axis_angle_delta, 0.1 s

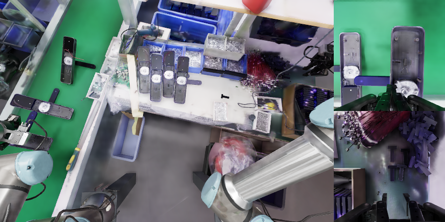R 656 -756 83, 0 0 -100, 97 -23 0, 32. L 349 588 164, 12 41 -90, -96 27 0, 3. Camera 283 8 746, 24 -3 -97, -2 -100 2

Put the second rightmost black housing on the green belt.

right position: 0.0 0.0 0.0; gripper: 3.3
left position: -0.6 2.9 -6.7; rotation: -0.06 0.33 0.94 2.2; gripper: 0.0
